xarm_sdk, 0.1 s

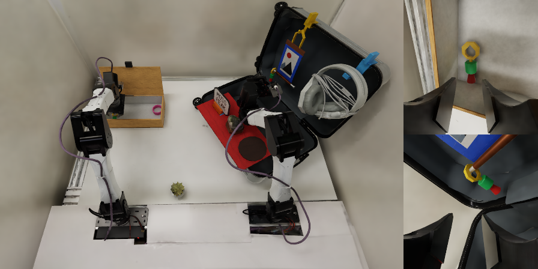R 567 -296 207, 75 -66 4, -39 -49 -78, 43. L 480 412 64, 38 30 -88, 9 -95 -29, 38. Camera -180 5 950, 52 -2 -86, -2 -100 2
right.set_servo_cartesian([567.1, -296.1, 206.5, -87.1, -38.9, -133.4])
right.set_gripper_position(424)
left.set_servo_cartesian([479.9, 412.4, 64.3, -161.5, -22.6, -2.2])
left.set_gripper_position(371)

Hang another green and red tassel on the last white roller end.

right.set_gripper_position(433)
left.set_servo_cartesian([482.0, 413.8, 56.1, -161.5, -22.5, -2.2])
left.set_gripper_position(373)
